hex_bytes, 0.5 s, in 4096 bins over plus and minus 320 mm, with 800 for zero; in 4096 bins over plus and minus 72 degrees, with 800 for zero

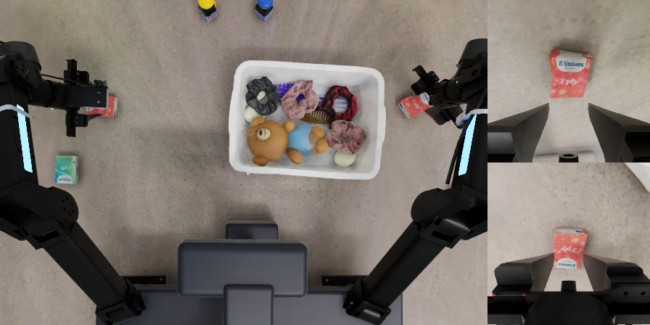R 459 785 169, 7 100 5, -59 0 81, 42. L -350 783 165, 34 94 5, 4 -7 100, 51. Camera 853, 1 100 2, 100 -2 0

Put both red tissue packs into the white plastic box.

7DE7FA87F8007ED8610C485D7FE8617F37FE8250A6
